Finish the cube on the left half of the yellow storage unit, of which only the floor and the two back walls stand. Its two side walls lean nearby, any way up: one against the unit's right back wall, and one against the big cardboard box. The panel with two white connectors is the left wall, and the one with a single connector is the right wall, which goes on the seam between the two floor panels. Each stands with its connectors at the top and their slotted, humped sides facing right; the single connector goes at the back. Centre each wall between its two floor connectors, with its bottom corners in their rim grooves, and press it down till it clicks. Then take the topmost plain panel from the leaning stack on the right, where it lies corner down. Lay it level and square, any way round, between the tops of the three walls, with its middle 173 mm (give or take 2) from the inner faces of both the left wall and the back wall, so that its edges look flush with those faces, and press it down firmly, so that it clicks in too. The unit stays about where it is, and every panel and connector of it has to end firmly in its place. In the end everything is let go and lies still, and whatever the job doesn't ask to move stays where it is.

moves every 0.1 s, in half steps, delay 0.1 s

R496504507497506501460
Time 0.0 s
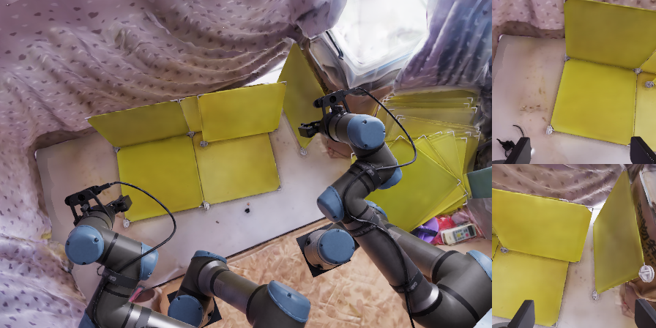C575 R548763355480586546592500539087 L394764291480587545591500541088

R493508515495512503460
R484516537489528507460
R479520552484540510467
R472530571479558514482
R469534578476566516493
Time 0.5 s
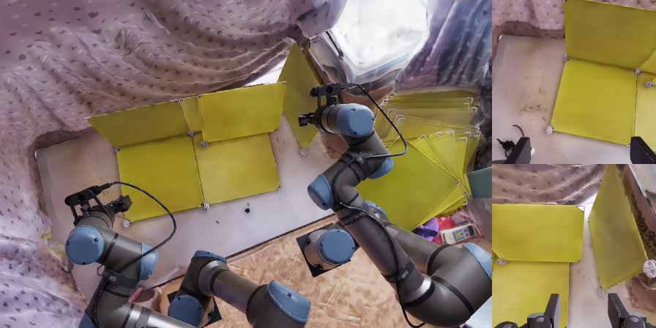C575 R545766362485589543598507520043 L394764291480587545591500541088

R469540587476572518500
R469542587476572516500
R469542587476574516500
R469540585476574516500
R470538583478576518500
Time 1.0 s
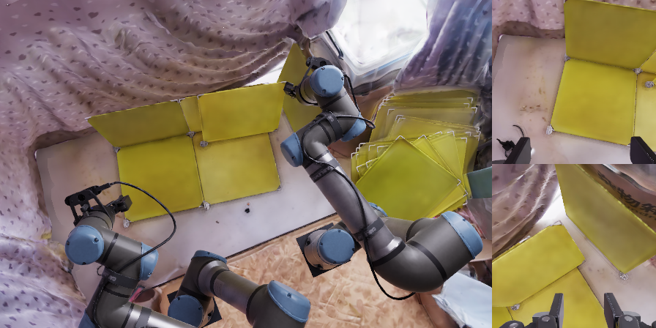C575 R538776382495595530590517461040 L394764291480587545591500541088

R468534582479576521500
R466530582479576521500
R466526582477576520500
R467540580478574518500
R467554580478572518500
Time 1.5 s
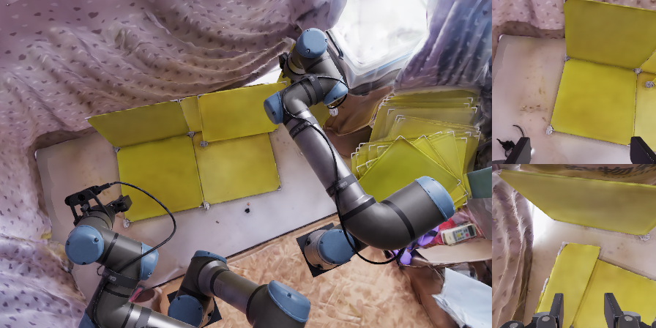C575 R531783401494599516548517414040 L394764291480587545591500541088

R476578557486548512500
R482592538492526506500
R491578514497506501500
R494556506
R498524499
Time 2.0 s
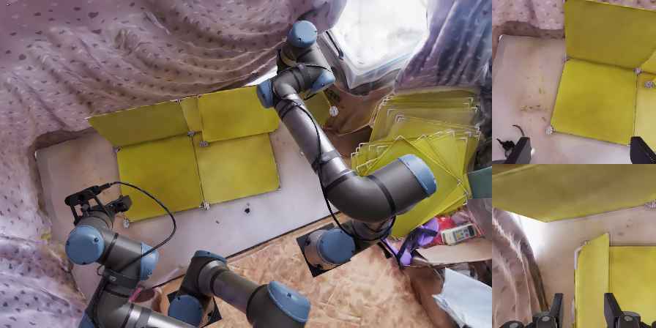C575 R526800411491599509520511403040 L394764291480587545591500541088

R500512500
hold
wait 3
R499510502
R497522503
R496550505
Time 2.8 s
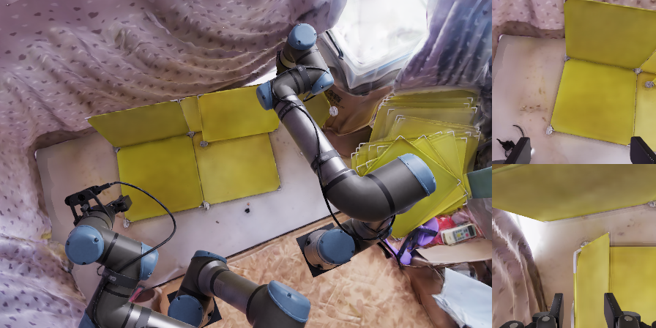C575 R526803411490599509520511403040 L394764291480587545591500541088

R496568507
R494576506
R492572506
R497552491496500499500
R499532477492500498500
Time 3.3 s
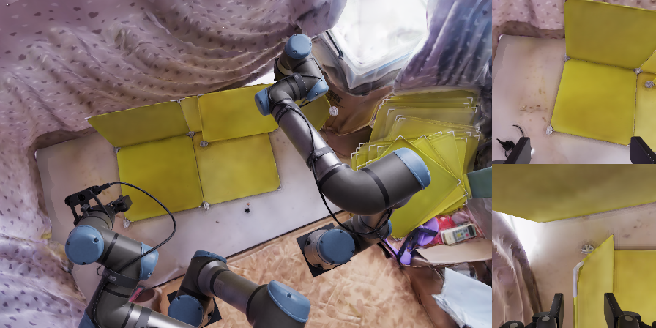C575 R525818412491599509520511403040 L394764291480587545591500541088

R502508459489500496500
R500498452486500498500
R480492450486500498482
R460492454488498498482
R431490466490498497483
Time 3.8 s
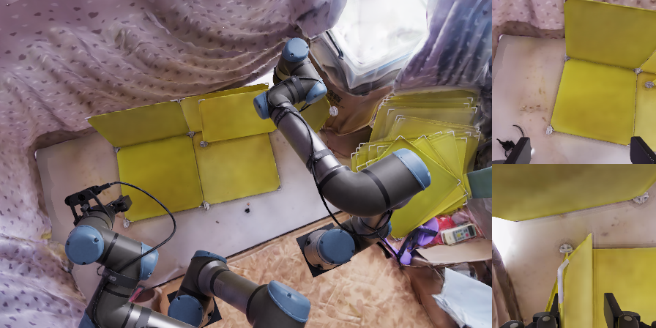C575 R524820403493600499521501402032 L394764291480587545591500541088

R420492475492498498500
R411494483
R411498483496500501500
R412496485496500501500
R412496485494500500500
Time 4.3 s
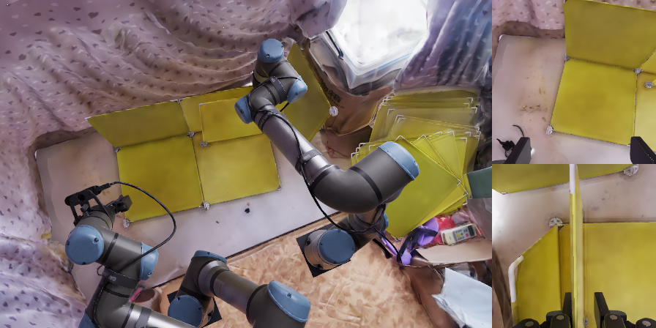C575 R505819398494600494521496402022 L394764291480587545591500541088

R435496488
R452498491
R480500496498500499478
R490500499498500499478
R498500499500500500478
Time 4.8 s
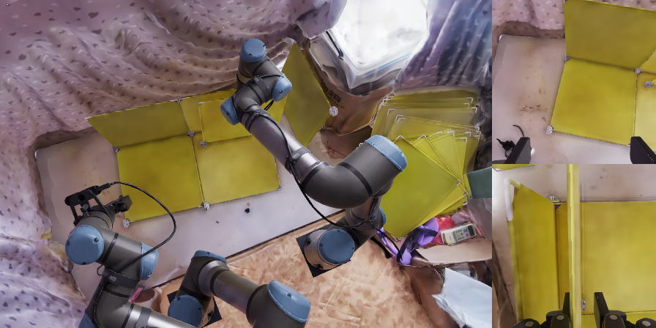C575 R494819396494599491522493403014 L394764291480587545591500541088

R498500499500500500492
R500500500500500500495
R500500500501500498495
R500500500500500500495
hold
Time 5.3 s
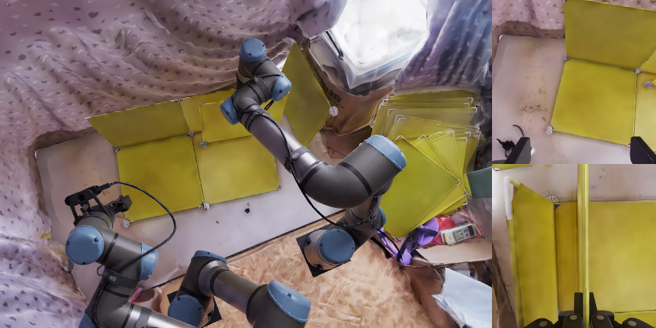C575 R494819396494599491522493403005 L394764291480587545591500541088

hold
hold
hold
R502488494 L501504503499502497500
R504478487 L505508506498504493500
R510450469 L508518513496512486500
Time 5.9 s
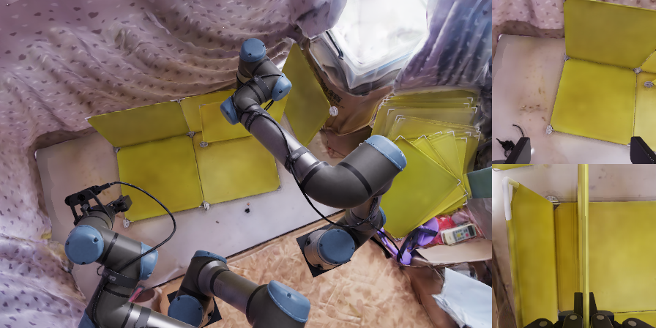C575 R494818395494599491521492403005 L395765291481588544591499540088

R514432456 L513524519495516482500
R523410434503492505495 L523540532496528467500
R527402420503484509495 L534548540495534456500
R526406410509470519495 L543552549497542442460
R522422409511460524495 L548548553499542437460
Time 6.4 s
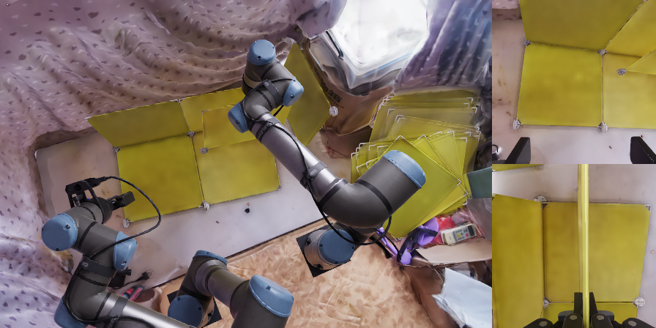C575 R499801382491599492528495404005 L400773297511590542595478523088

R519438407516450530495 L551538558503540430460
R517444407518446531495 L551528558506538428463
R514448408523442534495 L547520557508536427479
R513450412526442537495 L545520556510536428489
R511448418530442539495 L546524554509538430500
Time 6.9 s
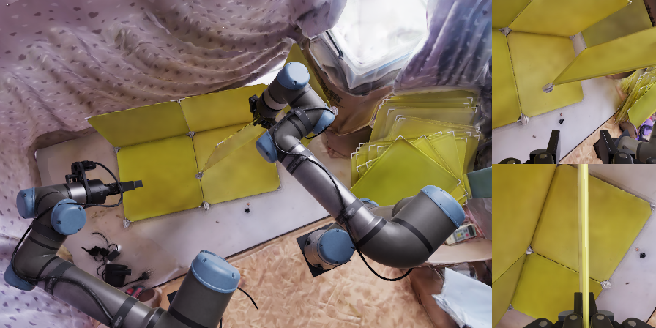C575 R503787361469595497563518424005 L411781310569565531570429494038

R512448422534444540495 L547528550511540430500
R510442428538446539495 L551536543511542432500
R509440432542446540495 L554540540511542432500
R508434435546450540495 L558544535510542434500
R510434436548452540495 L559544531510540434500
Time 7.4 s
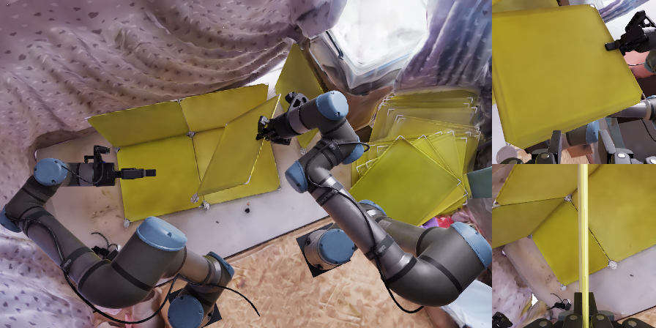C575 R505775344441580503576557468005 L423788321599515506516405472037

R512434435549456538495 L556544530508534433500
R517436434549456536495 L552542535507528431500
R518444436545464531495 L539540535505518439500
R518452443540472525495 L534536534502512448500
R513468460526482517495 L520526523500506466500
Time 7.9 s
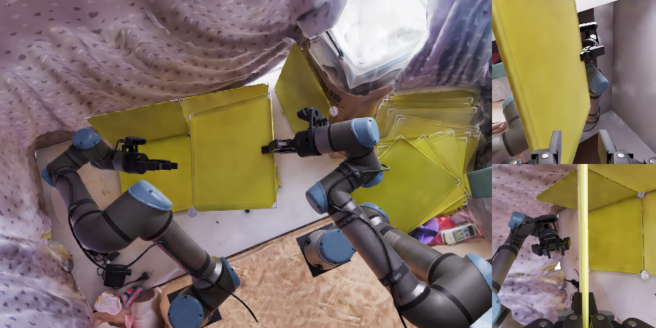C575 R508761329419558505558579518005 L435798328592464483461414468037

R508478473518488510495 L515518517499504477500
R504490489507494504495 L506508508499500491500
R502496492 L503504505
hold
hold
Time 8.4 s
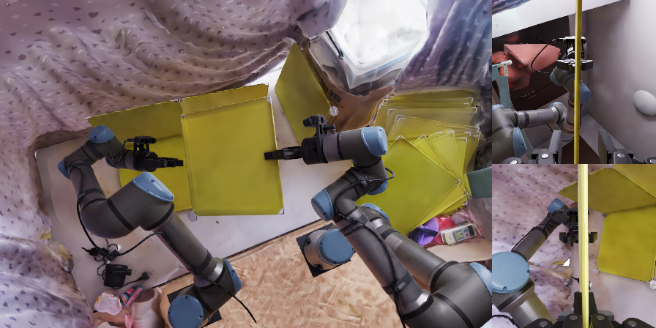C575 R510757325415553505551580530005 L438801331586452482449419470037

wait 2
L507496498
L516492495
L537484490501500498500
L552476487
L559470487
L557468486
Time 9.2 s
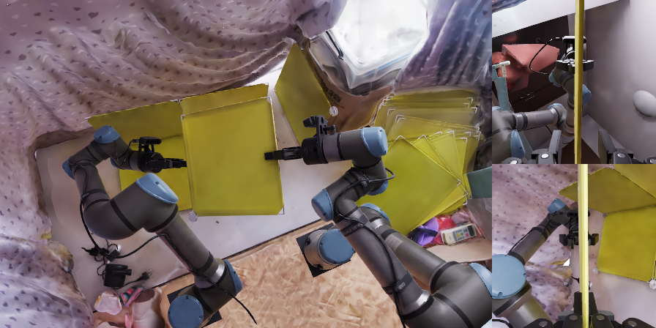C575 R510757325415553505551580530005 L444798329586452482448420470037

L545476491
L533482494
L516492497501498498464
L509494499501498498464
L503498499500500500464
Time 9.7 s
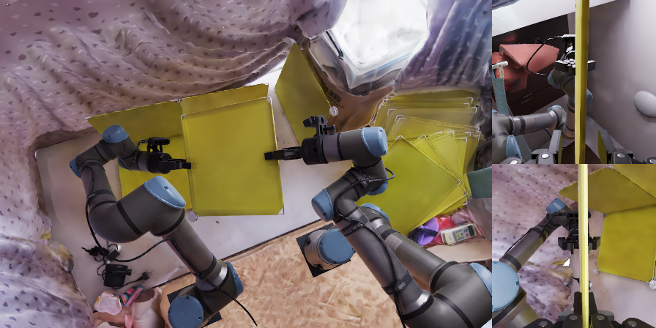C575 R510757325415553505551580530005 L452794328586451482448420469029

L502498501500500500479
L500498500500500500494
L500500500
L500500500
R502500501500500500540 L501500498
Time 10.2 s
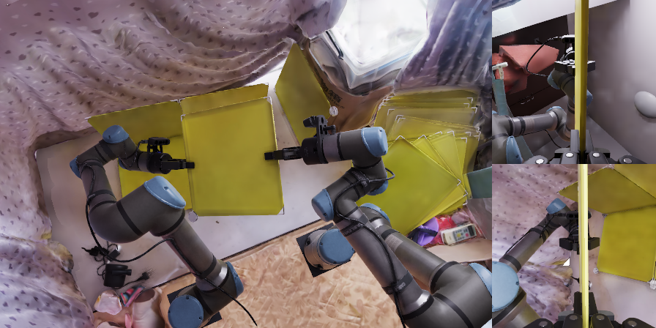C575 R510757325415553505551580530005 L452793328586451483448420469005

R502498501500500500540 L501500498
R511496504501500498540 L500500500
R519492506501500498533 L500498500
R548478509501500496521
R569466507500498494509
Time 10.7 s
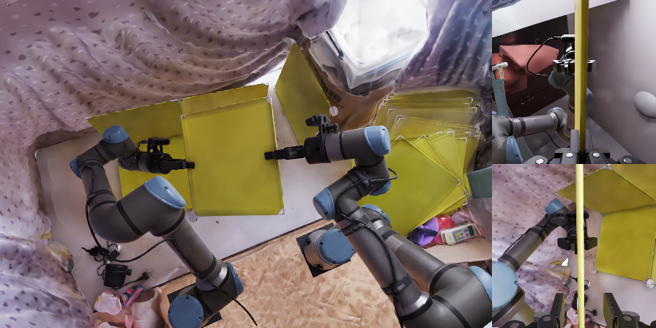C575 R513756325416554505552580531043 L452794328586451483448420469005

R598450508501498496500 L502498492507506504496
R610444505504498499500 L504498487516512509496
R597466520511496499500 L506504473540528527496
R576494532516494497500 L504508466556540541496
R551528545517490493500 L492512472567548553496
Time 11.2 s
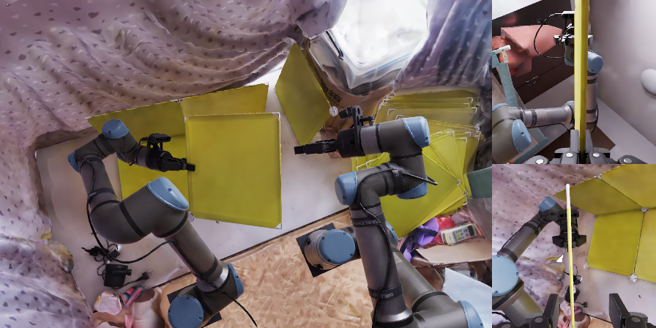C575 R534748328417556505554577535048 L453794325587464466453420462005

R540540546517490493500 L479512485567548554496
R527550546516488490500 L471512506567546554496
R526552546515490492500 L467512517569544553496
R521552540513490492500 L467510532571540547496
R520548536513490493500 L468508536575540542496
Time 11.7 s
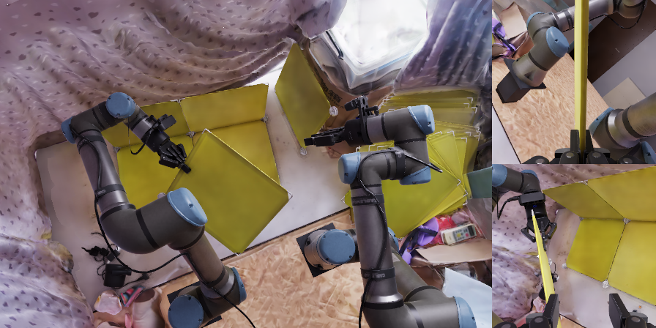C575 R542757338420560506555568549048 L447797324569529434467432435005

R516542530510490495500 L472504544578544533496
R514540528509492497500 L477500545580546527496
R511534524507492498500 L486498546578552520496
R510532520507492498500 L493498544574556517496
R507526517504494499500 L501500536571566514496
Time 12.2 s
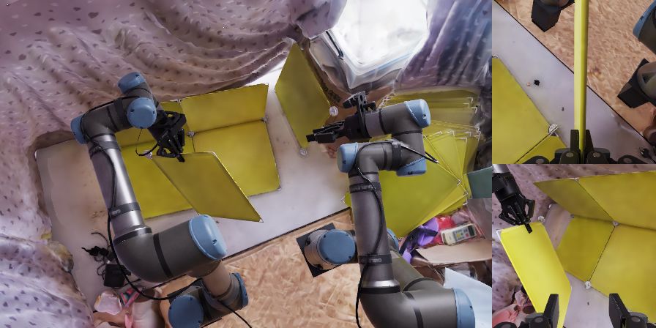C575 R545767344422562504553562558048 L442798334534580451451471418005

R503522516504496499500 L507502530567570513496
R502520515504496501500 L512500523564574516496
R502520513504494501500 L514500523562574517496
R505518512503494503500 L514506528558574522496
R507518513503496503500 L515512534555572526496
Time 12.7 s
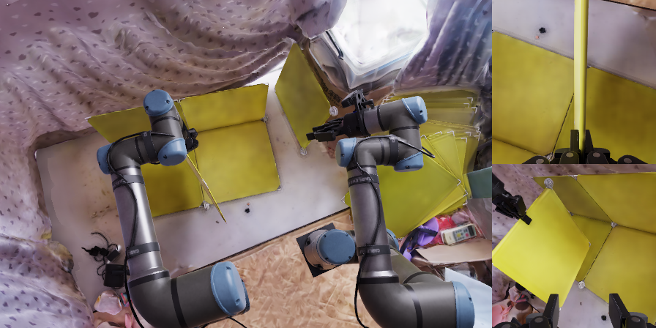C575 R546772348422562503550560563048 L443798341505599490413500451005

R512508510503498505500 L506540540536548520496
R515500507503498505500 L498564541518524510496
R513496504 L494566534503504503496
R510496503501500503500 L497550522
R504496501 L499524510
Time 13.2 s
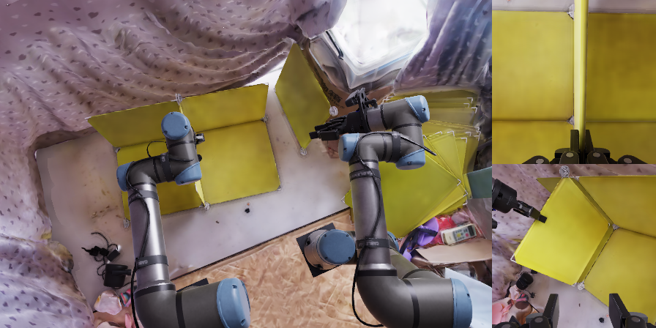C575 R548773349420560503547560565048 L444808349494599512403497476005

R502496501 L501512504
hold
hold
L498510508
L495516517498502499496
L493522521
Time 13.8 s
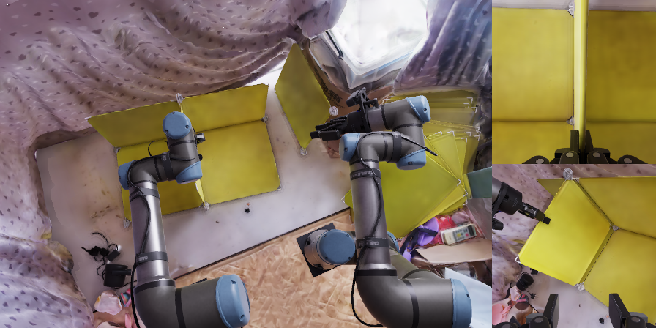C575 R548773349419559503547560565048 L443811351494599511403497476005

L495524517
L497526510
L499528504
L498522499
L498520499
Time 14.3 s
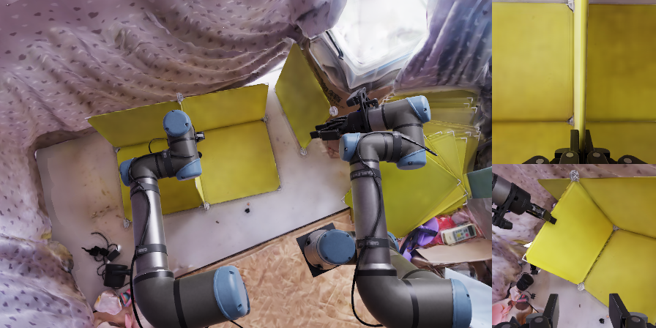C575 R548773349419559503547560565048 L443816353495599511403497477005

L498512499
L500510500
L500508500
L500508500
L500506500
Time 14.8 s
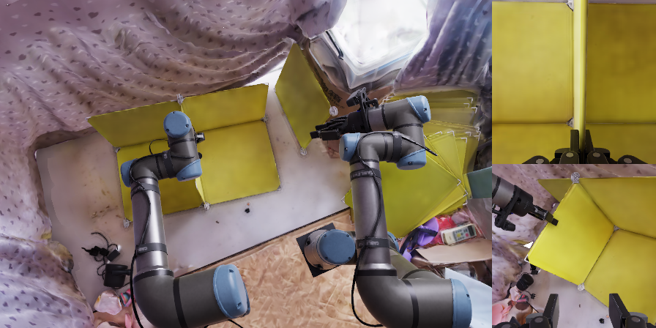C575 R548773349419559503547560565048 L443818354495599511403497477005

L500508500
L500506500
L501506498
L501506498
L501506498
L501506498
L501506498
L501506498
L501506498
L501506498
L501506498
L501506498
L501506498
L501506498
R504508508501502496500 L501504498498500499526
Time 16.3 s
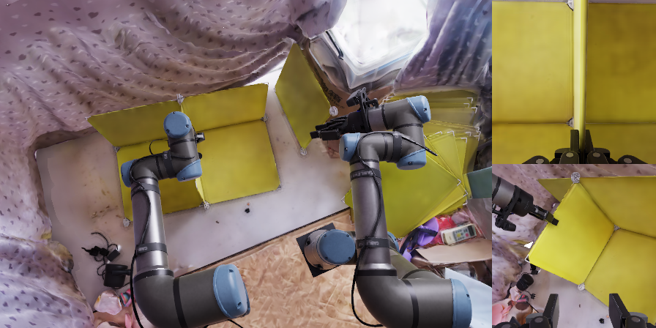C575 R548773349419559503547560565048 L442818354494599512403497477005

R508516513504504493500 L501504498498500499526
R525528527509512478500 L501494496498500499536
R537536535513518466500 L501484498500500500525
R559542546519530452500 L502456494500500500513
R570548551521534446500 L504436495
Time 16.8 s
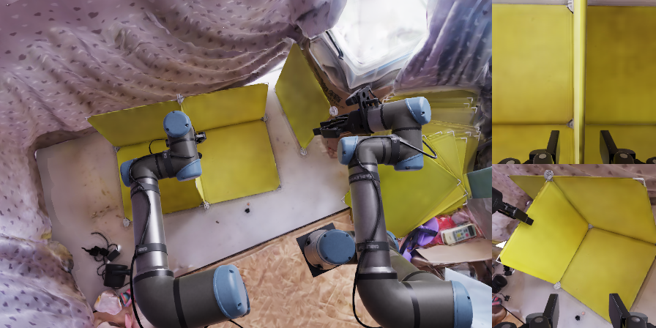C575 R554777355431571514561547563048 L443816353495599511403497477040

R581552555524538443500 L504422493
R584554554524536445500 L504426493
R584554560526536450500 L504444493
R580552567530536453500 L504462495
R548564567520524469500 L503484499
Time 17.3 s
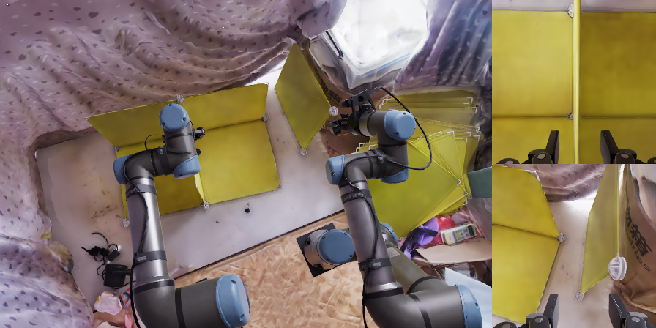C575 R573789368474586545589503546048 L443802352495599511403497477041

R517576560511512485500 L500492500
R498568541
R496548526
R497522510
R499512504
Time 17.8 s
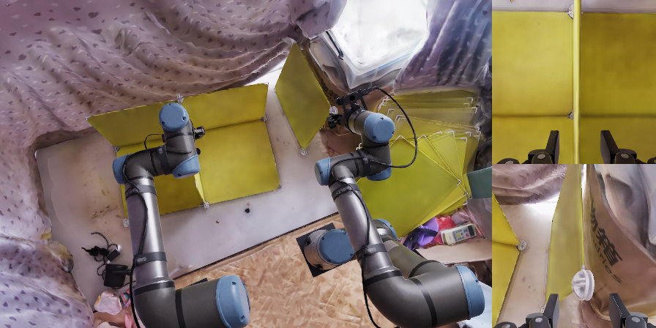C575 R576801379487584553592490538048 L443800351495599511403497477041

R501504498
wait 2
R497514503
R493526508
R491546522
R490558532
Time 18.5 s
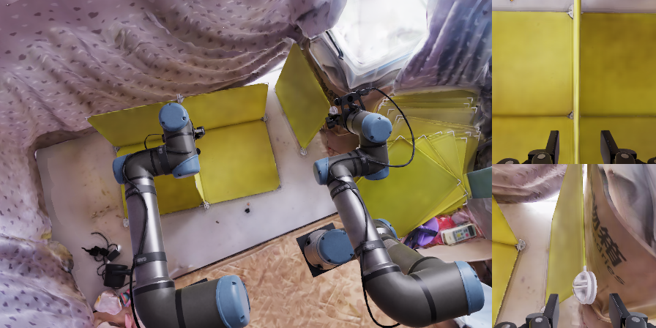C575 R576805380487584553592490538048 L443800351495599511403497477041

R491566537
R489564536
R477544520494500498500
R463526505493502496500
R450506491489502495500
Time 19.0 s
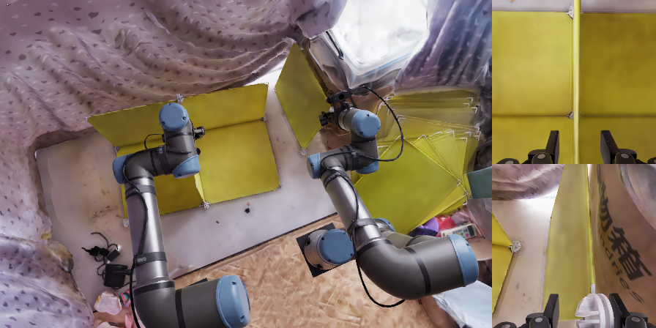C575 R572817387488585551592491538048 L443800351495599511403497477041

R447500490489502495500
R446498491487500494500
R446500498487500494500
R443502514487502494500
R440504525485502493500
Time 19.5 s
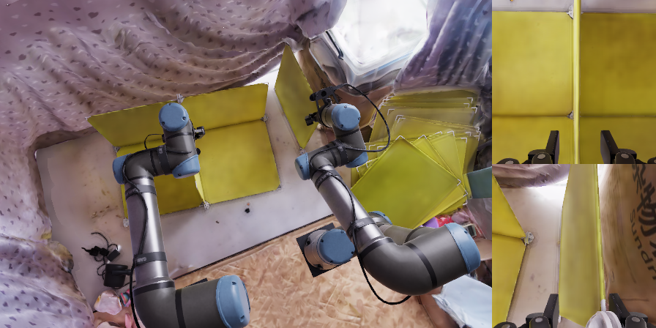C575 R560817385492590543592490538048 L443800351495599511403497477041

R442508545486502491500
R445510556484500491500
R448512565483502493474
R446510565483502493474
R446512565485502493474
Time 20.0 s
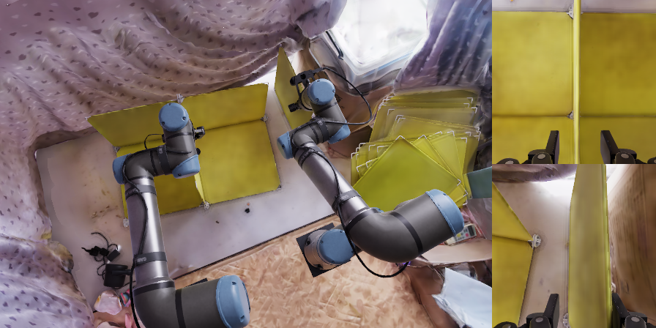C575 R548819397499595532592489537040 L443800351495599511403497477041

R446512565486502491489
R450512566485502493500
R451512564485502493500
R462510549489500495500
R471508533491500495500
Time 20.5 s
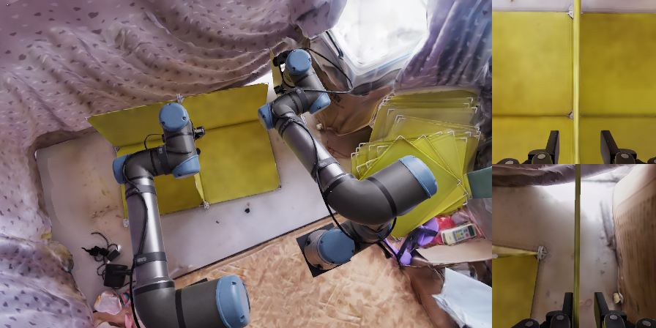C575 R536821411504598521592488537022 L443800351495599511403497477041

R487504515497500497478
R494504506498500499478
R498504499500500500478
R498502499500500500493
R498502499500500500495
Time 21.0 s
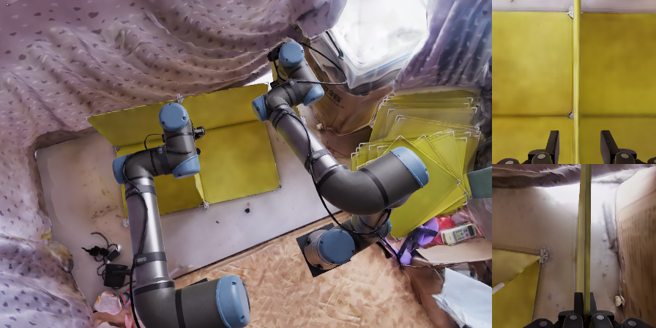C575 R534822414506598518592488537005 L443800351495599511403497477041

R500502500500500500495
R500490494500500500495 L501500498499498497500
R500480487 L499498496499496497500
R503450470 L497498491496490492500
R504430459 L496496486494484492500
R500412433496512501495 L493490475486468483500
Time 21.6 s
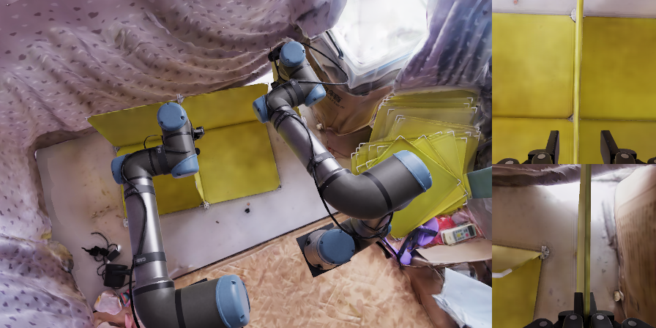C575 R534817411506598518592488537005 L443800350497600509404499473041

R490410417489524501495 L492486464482456478500
R474428404484546499495 L492478453475442471500
R463448405480558496495 L496472446472438470500
R456466407479568493495 L496464444467434471500
R455468408480568492495 L498464445467434471500
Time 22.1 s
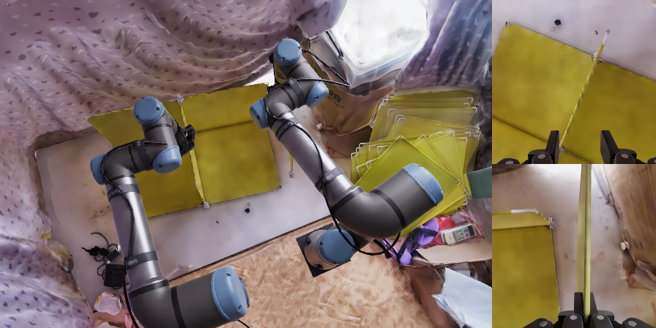C575 R530801391511599504599489509005 L442795340516598493422508437041

R453470408480568492495 L498464445465434472500
R452470405479566493495 L498466445465436472500
R450470407476566495495 L496466446462438473500
R448468406476566497495 L497468449462440473500
R445464409473564498495 L496468453462440475500
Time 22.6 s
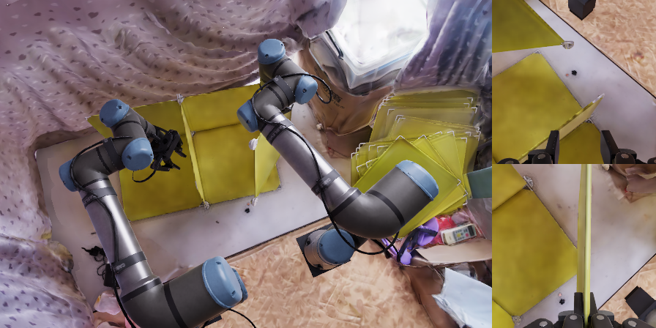C575 R519794370512597480589480459005 L442787327544588481465498406041

R443462409473562498495 L495470455464442476500
R441454413471560497495 L496468459462444475500
R441452413470560495495 L497464461462444473500
R443444415467558492495 L498460468460446473500
R445440416468558490495 L494458471462446475500
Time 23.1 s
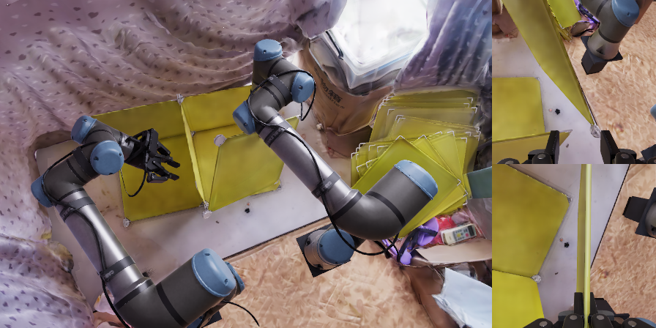C575 R507784349498589455559464427005 L441779317569570483506470405041

R456442427469548490495 L496460480465454477500
R465446437475540492495 L495464484469460480500
R478460457483524495495 L497476491479474485500
R484470470489516496495 L495484494486482491500
R493488487494506498495 L498494499495492496500
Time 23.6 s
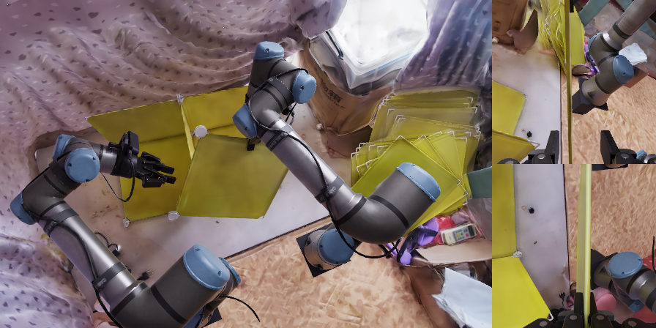C575 R498773335487579440530446422005 L440771313583555491527446420041

R497494495
hold
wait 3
L506506502
L513514504501502498500
L534528506501504496500
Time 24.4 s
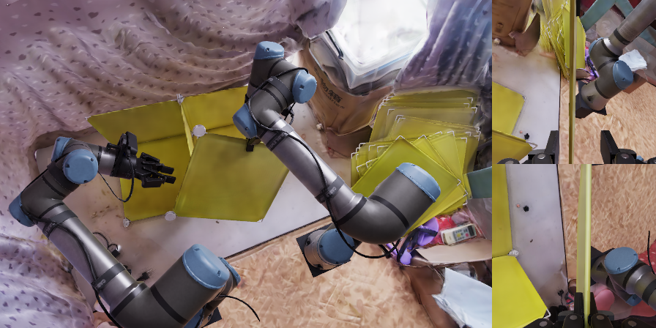C575 R498771334486578439528444422005 L441771313584554493529444422041

L548540509500506494500
L555544505499504496500
L556540501
L545528495
L535520496
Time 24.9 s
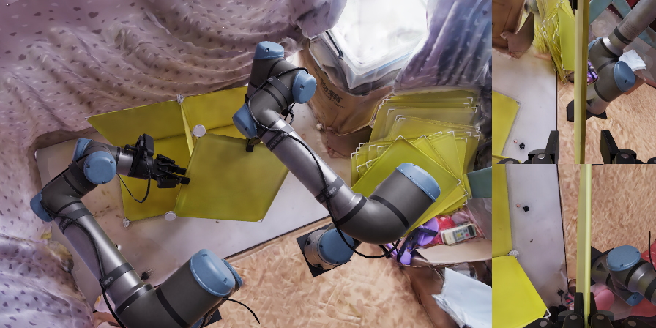C575 R498771334486578439529444422005 L451780314585551491525444421041

L515508498500502500460
L508504500500502500460
L502500501500502500460
L500502500500500500475
L500502500500500500490
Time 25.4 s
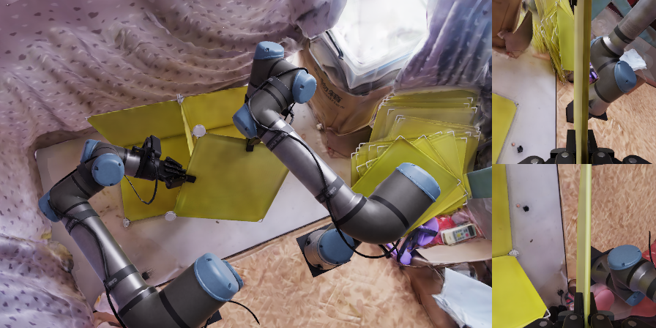C575 R498771334486578439529444422005 L455781314585551490525444421008

hold
hold
hold
R500500500500500500521
R499500502500500500521
R500490508500500500521
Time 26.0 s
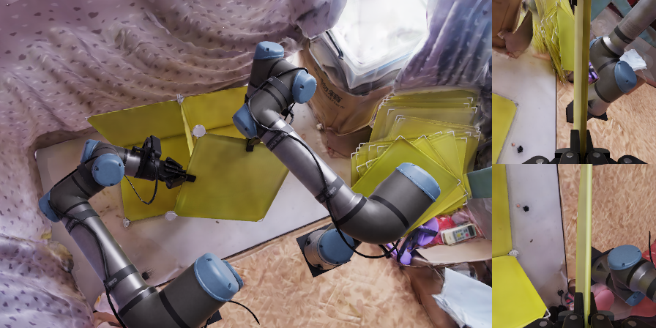C575 R498771334486578439529444422010 L455781314585551490525444421005

R501480517500500500511
R505452539
R507430559
R530450572499496491500 L488506492506510506496
R553488573498492480500 L473512485512520514496
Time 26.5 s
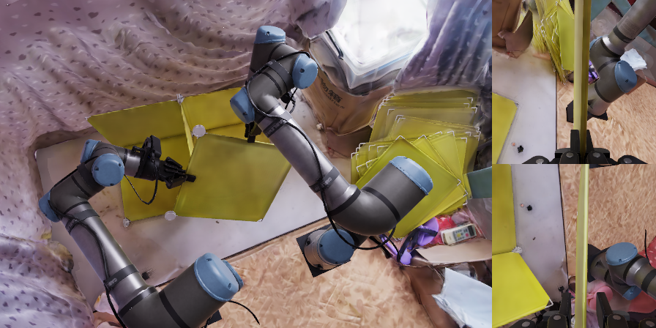C575 R498762341487578439529444422026 L454782314585552490524444421005

R570558545497488470500 L453518481518532522496
R570600518496484467500 L445520481519534525496
R573630489494482465500 L438518483519536525496
R571628482496482467500 L438516485518534524496
R575628473496482467500 L437510489516534524496
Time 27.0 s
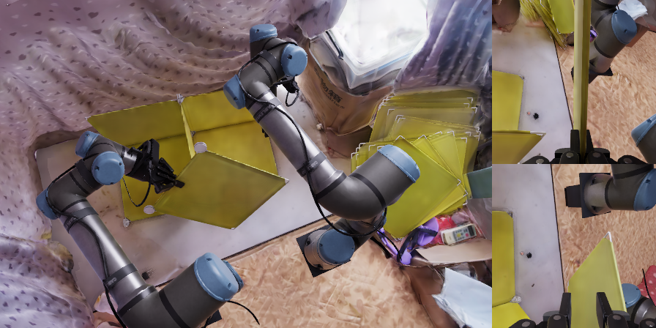C575 R514779348512576437523436427026 L443786309571567479512459410005

R579622468497482470500 L437512489514534523496
R585618464497482470500 L433508494516534524496
R585616462496482472500 L429508499516536522496
R590614461496480472500 L421506505519538521496
R592612460496480472500 L417506510521540519496
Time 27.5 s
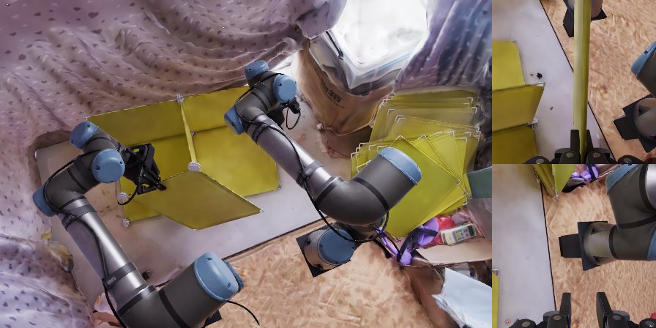C575 R532807340539568438517429432026 L428788307550582471492471405005

R594608460499480470500 L407506515526542519496
R596606461497480470500 L401506521528546517496
R592602466498480472500 L391508527533552516496
R587598469496482474500 L387510532535556515496
R573586475499484477500 L387514534536558511496
